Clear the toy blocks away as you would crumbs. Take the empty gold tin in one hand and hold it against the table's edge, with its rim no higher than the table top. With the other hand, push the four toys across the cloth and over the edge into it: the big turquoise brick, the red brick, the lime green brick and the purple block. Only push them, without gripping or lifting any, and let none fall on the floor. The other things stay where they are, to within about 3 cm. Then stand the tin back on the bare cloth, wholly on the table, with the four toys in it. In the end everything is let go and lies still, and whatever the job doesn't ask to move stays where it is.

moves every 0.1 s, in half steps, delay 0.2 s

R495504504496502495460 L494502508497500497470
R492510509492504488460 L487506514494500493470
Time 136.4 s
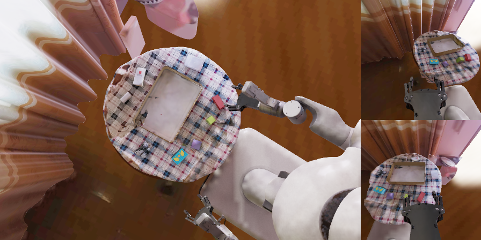C584 R546807308426559533541500591071e663756248 L510808205440558554566498575071e600739119

R483508513489508484460 L469506536488498487479
R477508515489508482460 L456512550483496478495
R475508514489508484471e449532533 L446504564483496478500
R477510515489508484487e448530536 L444504564484496480500
R484506511494504487500 L460500549490498486500
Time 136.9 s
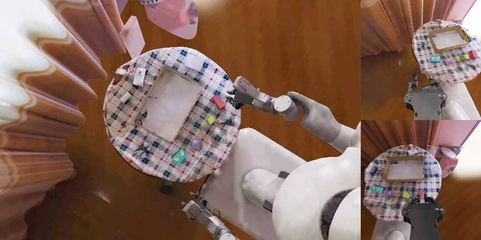C584 R544811310438573530547503588000e655761251 L503813211450575543564499577041e592751127

R481504512493504490500 L460502549490498486500
R482510511489506484500 L461514551482498480500
R485504513493506490500 L463502550490498486500
R483502513493506492500e459512522 L459504545486500487500
R487512512489506484500e480504581 L459520547480500481500e332498524
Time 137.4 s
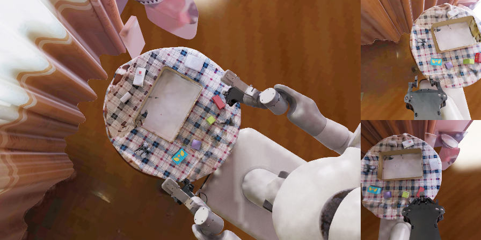C584 R541813313449582527551503586000e645766258 L494815223462586532562498579041e572766144

R485506513494504487500 L456516542479500483500e350494535
R493510519495504483500e490492603 L449518548483498490500e383494555
R489512518495504483500 L448520557489496497500e419496565
R487508520496504487500 L464520556495496497500
R485506515494504487500 L471522558500496500500
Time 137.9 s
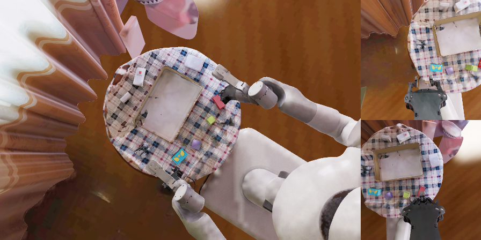C584 R539816315461589522556504583000e638766273 L485820234471593521559500581041e546766152

R488508516494506485500 L472526562503494503500e453488539
R485508515494504487500 L476526561504494505500e452484535
R485508515492504488500e462490542 L472528556502496506500
R487508514492506486500e457488539 L474530560502496506500
R489506518494506485500 L478528562502496506500
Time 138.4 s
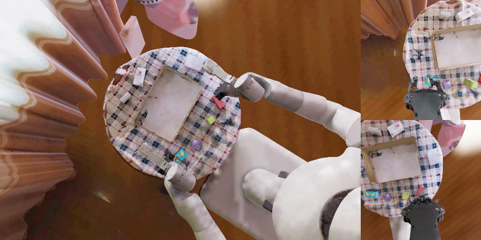C584 R536819316473595516560504580000e629765284 L478827248468592521554500584041e536764164

R485508515494504487500 L480528562502496506500
R484508511492506488500e474454589 L478530562503494503500
R486508510492506488500e481436614 L480526560503494503500
R502502529503502489500 L487514535
R493500512500500494500 L492512529501500504500
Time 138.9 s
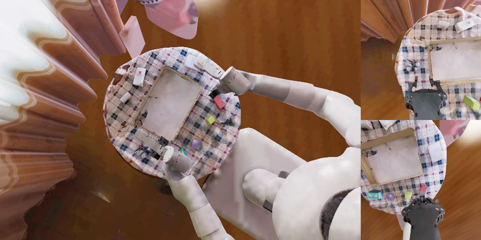C584 R533821319485598509565503576000e621760296 L472834263463590521550500587041e531762177

R495504506496502493500e481478528 L488516531501498504500
R494504508498502492500e482474532 L491514534e483482534
R496502514501502496500 L491510527501498502500e483482528
R495500506499502496500 L489508520
R499502502e492478523 L495508518
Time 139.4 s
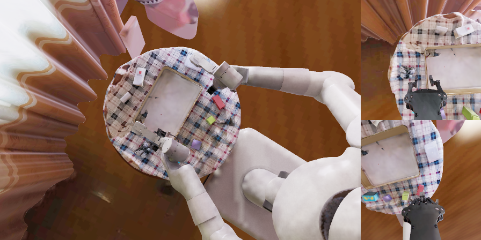C584 R532822320491599508565500576000e617752306 L469837269460589521548500588041e529759186

R498500507e496474528 L497504511
R500500508 L499502511501500502500
R499498504 L498504513
L498504513501500502500
Re500470529 L496504514
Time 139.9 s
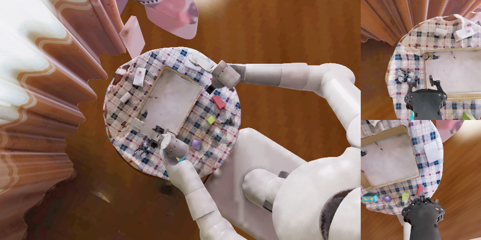C584 R531822321492599507566500575000e616749310 L468839272460589522547500588041e528756190

Re498464536 L499504511e488488510
R503498512 L500500506e488490503
L494498500
R501502496 L495502497
hold
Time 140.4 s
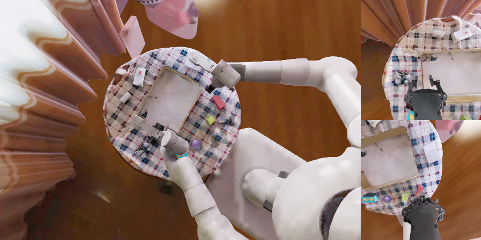C584 R531822321492599508566500575000e616746313 L468839274459589522547500588041e527755192

hold
hold
hold
hold
hold
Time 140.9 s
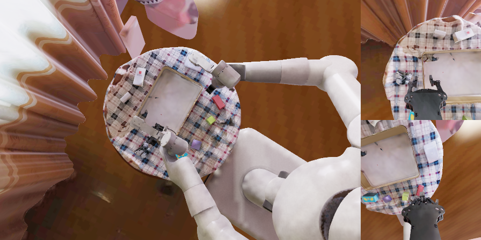C584 R532822321492599507566500575000e616745314 L467839274459589522547500588041e527755192

hold
L500508500500498500491
L501516502502500501491
L501524502500500500480
L500526500500500500484
L501520502500500500490
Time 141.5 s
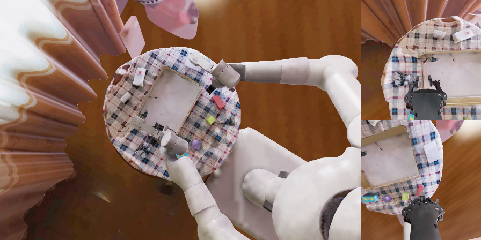C584 R532822321492599507566500575000e616745314 L467842275459588522547500588028e527754194

L500518500
L500514500
L500508500
L499508498
L500510500e492490507
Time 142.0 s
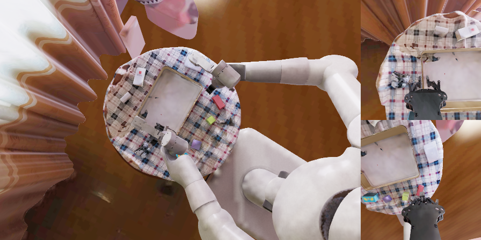C584 R532822321492599507566500575000e616745314 L467846275459588522547500588018e527753197

L500512500e493490510
L493508498
L499504498500500500482
L500500500500500500482
L499502498500500500491
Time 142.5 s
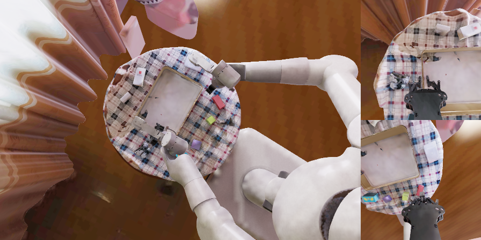C584 R532822321492599507566500575000e616745314 L467848275459588523547500588010e527752199

hold
hold
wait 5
L501492498
L501484498
L502460499
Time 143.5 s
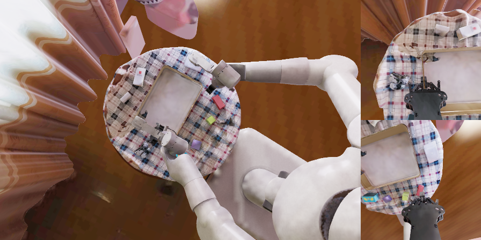C584 R532822321492599507566500575000e616745314 L467848275458588522547500588003e526752197

L502440501
L504432499
L509434495
L509450495
L506466498
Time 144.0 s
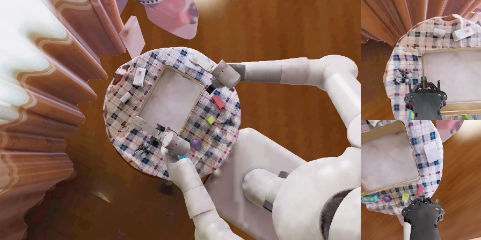C584 R532822321492599507566500575000e616745314 L469836273459589521547501588003e525755189

L500482500
L497490503e491494496
L497492503
L492490502
L495492506
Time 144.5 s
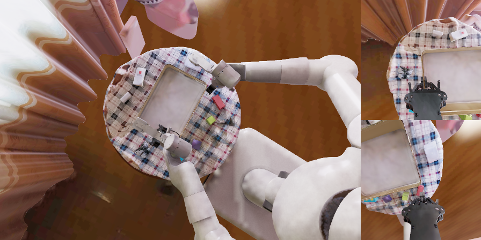C584 R532822321492599507566500575000e616745314 L471833272459589522547500588003e524756185

L495492506
L497494505
L499496504
hold
hold
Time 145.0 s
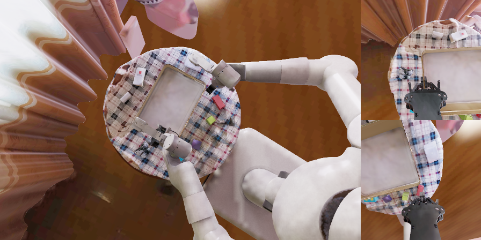C584 R532822321492599507566500575000e616745314 L470832272459588522547500588003e524756184

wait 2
L510500493
L520500484
L536504460498502501498
Re496474522 L547506447498504501497
Re495468524 L545508454
R501498510 L545506454
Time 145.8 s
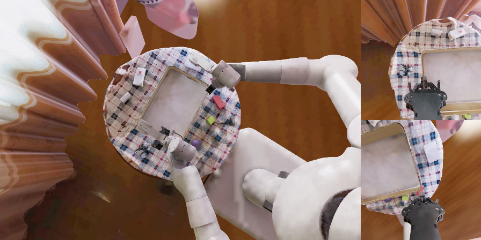C584 R531823320492599506566501575000e616744314 L476831268458588523549500587003e526758178

L552504450499502498498
R503504497 L557508444
R504502499e497474518 L536508460498502499498
Re495472520 L537506462
R500496506 L547502453498504501497
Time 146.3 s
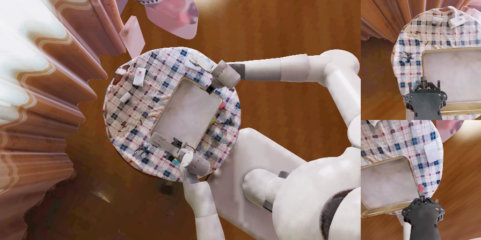C584 R532823320492599506566500575000e615741317 L487832257460588524550499587003e531762164

L559508444e540512438
L538506460e534510459
L539506462499502498497
Re494478514 L540500451
Re494478514 L554504441498502501498
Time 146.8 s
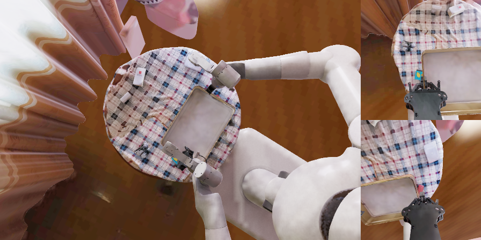C584 R532822321492599507566500575000e615738319 L498831249460588525552499585003e537764154

R500498506 L539506462
L539506462498504499497e533500463
L545502454e539498453
L558506442499502498497
L534504461
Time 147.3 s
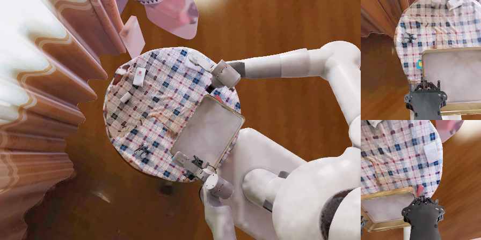C584 R531822321492599507566500575000e614736321 L509832238461588526554500584003e542763143

Re496484509 L539506462
Re496484509 L550502456500504500498
L562506442498506499498e538482445
L543506461e536490465
L541506461
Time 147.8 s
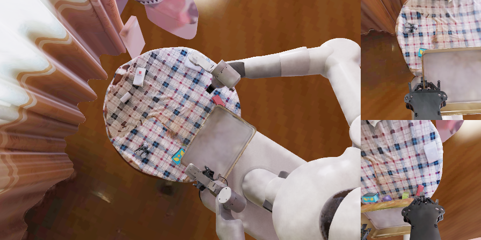C584 R531822321492599507566500575000e613734321 L520831228460588527556500583003e547759133

L541500453498502501498
L557504444
L543506463
R500508500498502501500 L543504463499504498497e526480468
R502518499499506502500e501496502 L549502455e530472460
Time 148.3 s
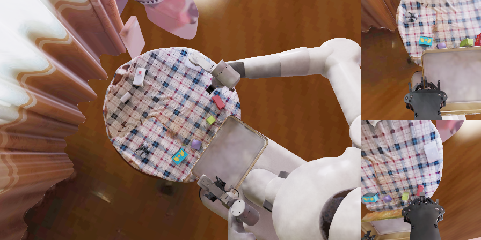C584 R531822321492599507566500575000e613734322 L530832218462588527557500582003e553755123

R504522499501506502500e501498502 L562506440498504499498
R504514501 L539504462
R502530501501508504500 L545508462
R504552499500514508500 L548508457500504500498
R510566493500516506500 L565514444497506497497
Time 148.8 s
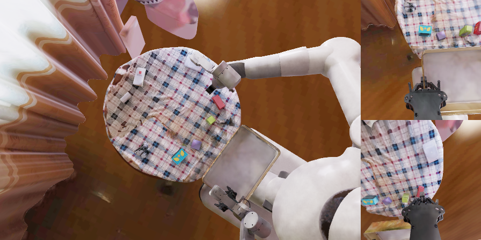C584 R531827322489599508570502572000e614735321 L539832210461588528559500581003e558749116

R510570493500518506500 L550536456e524482481
R510576493500518508500 L533556470e526500497
R513564494500514506500 L518556476
R512544492499510502500 L503558489
R505530496501508502500 L498566501
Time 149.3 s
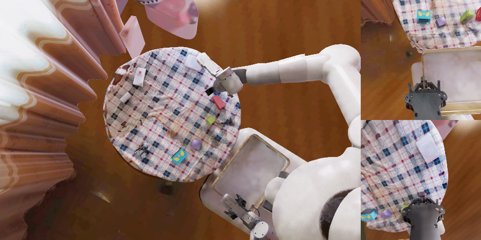C584 R533843321483598511580507560000e615740318 L549841201463588529561500580003e561746113

R503524495 L495560504
R503514495 L497550503
R503506495 L498544501
Re505508494 L498538501
L500530500
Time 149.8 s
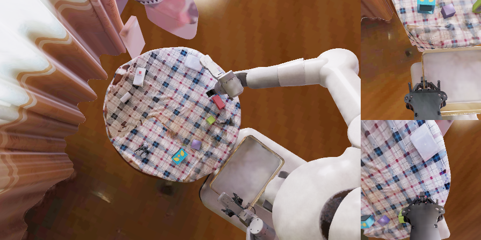C584 R533847321483598512582508557000e615743316 L548854202463588528560500580003e563751118

R501502496 L502524501
L502520499
L502516499
L502516499
L504514499
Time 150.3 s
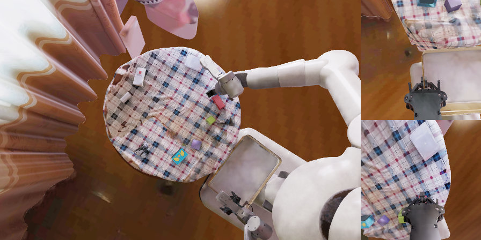C584 R533847321483598511582508557000e615743315 L547860202463588528560500580003e564754120

L504514499
L504514499
L504510499
L504504499
L504502499
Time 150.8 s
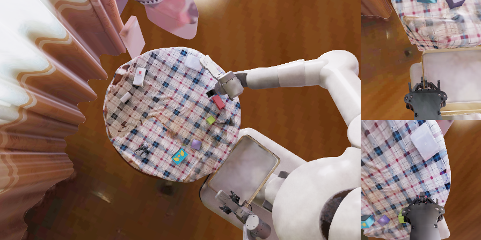C584 R533847321483598512582508557000e615744315 L547862202463588528560500580003e564755122

L504502499
L504502499
L506502498
L504502499e510498497
hold
L499500496
L495500497
L495500497
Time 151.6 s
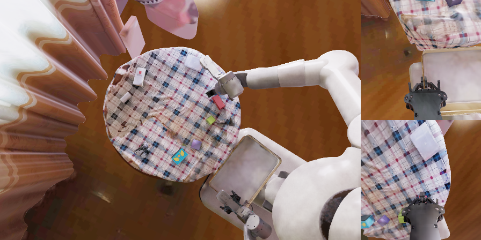C584 R533847321483598511582508557000e615744315 L548863203463589528561500579003e565755122

L497500497
hold
hold
hold
hold
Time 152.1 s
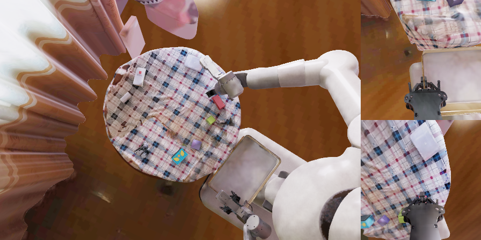C584 R533847321483598511582508557000e615744315 L547863202463589528561500579003e565755122

hold
L495500504
L492500507
L492498507
L490498509
L491500511
L491498511
L493500510
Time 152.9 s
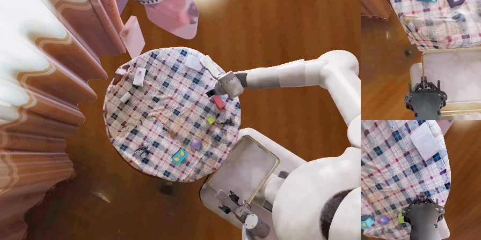C584 R533847321483598511582508557000e615744315 L546863203463589528561501579003e564755122

L491500511
L491500511
L487498512
L485498513
L500500500500500500497
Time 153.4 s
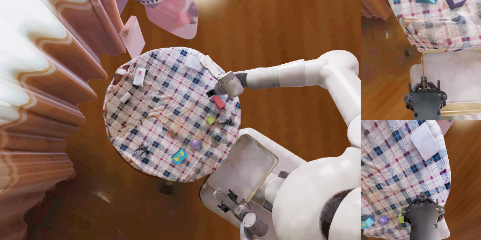C584 R533847321483598511582508557000e615744315 L545863204464589528561500579003e564756123

L500500500
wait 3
R502512499500502500500
R504522499498504501500
R508532491
R513536488498504501500
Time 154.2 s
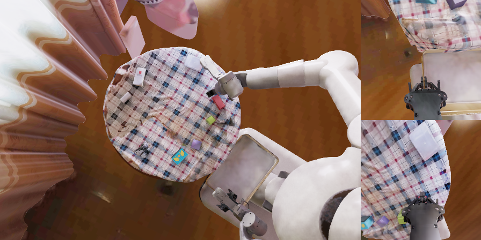C584 R534849321483598511582508556000e616744314 L545863204464589528561500579003e564756123

R521524473498508501500
R529508463499510502500
R533500449497512503500
R534502451494512502500
R524502462496508501500
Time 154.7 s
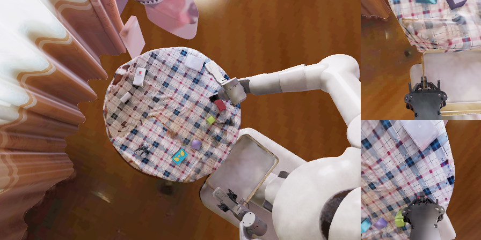C584 R539854314482598512586510550000e618747312 L544863204464589528561500579003e564756123

R519500472498508501500
R517498472498508501500
R515500473496508501500e522510489
R513500480496506501500e520510490
R510500483
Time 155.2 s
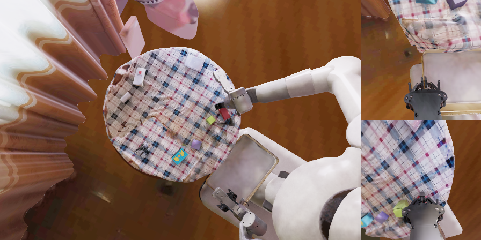C584 R544854306482598510589512543000e624748311 L544863204464589528561500579003e564756123

R505500488501502502500
R505500490501504502500
R507500488
R509500487498504501500
R507498490
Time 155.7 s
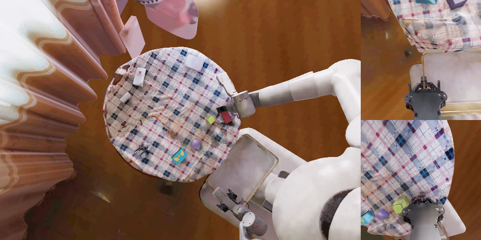C584 R545854302481598510590513540000e626750310 L544863204464589528561500579003e564756123

R505500494
hold
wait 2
R507500490498504501500
R512500478498506501500
R521500457496508501500
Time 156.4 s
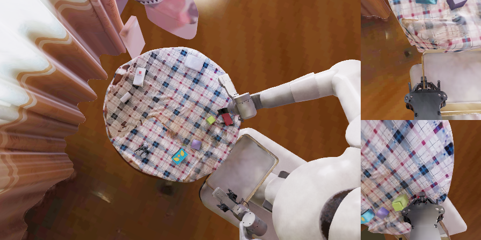C584 R546854300481598509591514538000e628750309 L544863204464589528561500579003e564756123

R525498441494510502500
R526500430494506502500
R521500429494502502500
R522502425494498502500
R523502427
